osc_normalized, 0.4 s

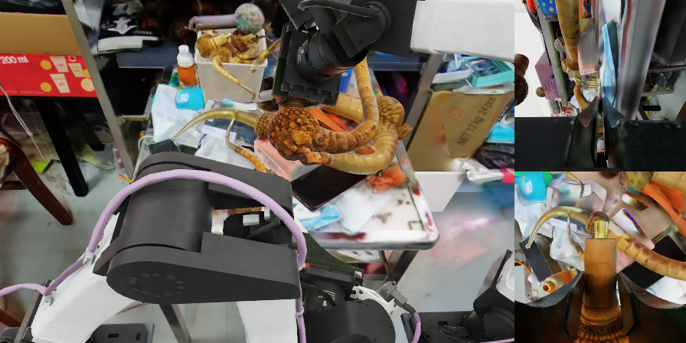R 318 -34 203, 72 12 -68, -5 -98 -22, 40. L 157 -57 26, 95 -27 -15, -15 1 -99, 4. Camera -159 51 550, 67 -4 -74, -4 -100 2

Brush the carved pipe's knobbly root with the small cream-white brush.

[0.000, 0.000, 0.000, 0.000, 0.000, 0.000, 1.00, -0.118, -0.011, 0.382, 0.000, 0.005, -0.175, 1.00]
